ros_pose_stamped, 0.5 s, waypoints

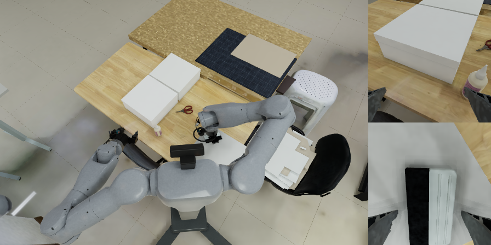R 318 -164 116, 3 -17 -99, 98 22 -1, 68. L 358 297 178, 78 -23 -58, -28 -96 1, 83. Camera -182 18 1267, 47 -2 -89, -7 -100 -2
right_pose: {position: {x: 0.3176, y: -0.1637, z: 0.1160}, orientation: {x: 0.624, y: 0.777, z: -0.057, w: 0.065}}
right_gripper: {position: 0.0677}
left_pose: {position: {x: 0.3584, y: 0.2966, z: 0.1784}, orientation: {x: 0.880, y: -0.123, z: 0.455, w: 0.067}}
left_gripper: {position: 0.0826}

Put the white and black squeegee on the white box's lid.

right_pose: {position: {x: 0.3232, y: -0.1648, z: 0.1315}, orientation: {x: 0.625, y: 0.776, z: -0.055, w: 0.068}}
right_gripper: {position: 0.0690}
